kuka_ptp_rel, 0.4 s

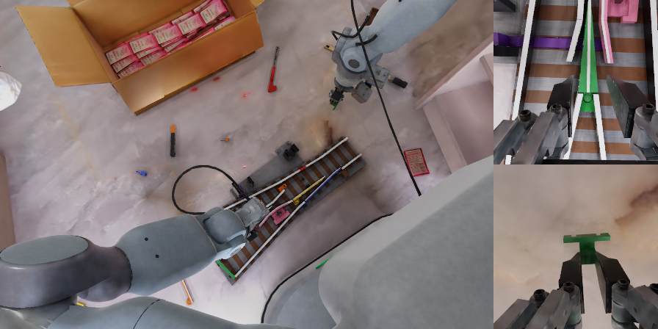R joints 24 65 -131 81 -54 17 -8, 396 -281 67, 2 -1 -100, -46 89 -2, 13. L joints -8 -48 112 -105 -53 22 -8, 223 139 70, 2 -26 -97, -99 -11 1, 29. Camera 151 199 1089, 21 -14 -97, -55 -84 0

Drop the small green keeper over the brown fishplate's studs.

R: PTP_REL {A1 -0.32, A2 -0.75, A3 1.61, A4 7.08, A5 5.09, A6 -3.89, A7 -7.69}
R: GRIP(0.0)
L: GRIP(28.5)
